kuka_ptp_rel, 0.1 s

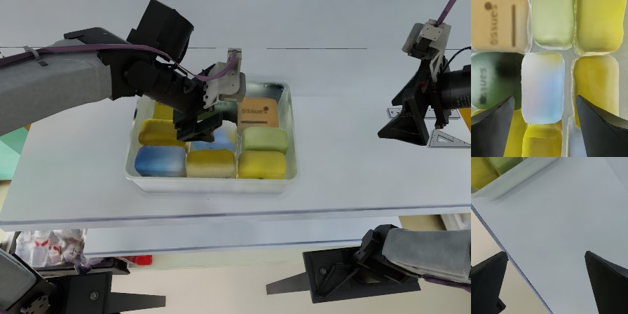R joints -32 76 75 -82 -44 -81, 239 -346 223, 43 55 -71, 79 -61 0, 85. L joints -40 103 81 -36 31 48, 294 -17 151, 3 -70 -71, -99 7 -11, 68. Camera -32 -10 618, 46 -9 -88, -10 -99 5

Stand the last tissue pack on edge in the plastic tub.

R: GRIP(86.0)
L: PTP_REL {A1 1.85, A2 0.27, A3 3.94, A4 -5.45, A5 1.93, A6 1.15}
L: GRIP(83.3)
